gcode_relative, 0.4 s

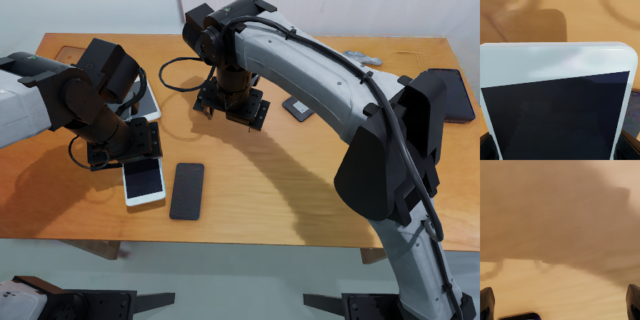R 371 22 76, 8 6 -100, -30 -95 -8, 90. L 277 201 86, 13 -5 -99, 22 -97 8, 77. Camera 49 -1 554, 43 0 -90, 1 -100 0

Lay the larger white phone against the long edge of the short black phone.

T1 G91 G1 X30.7 Y-35.6 Z-3.0 A0.1 B0.3 C-6.2 S95.7
T2 G91 G1 X-1.7 Y-45.2 Z-4.5 A-0.2 B0.6 C-4.1 S63.3
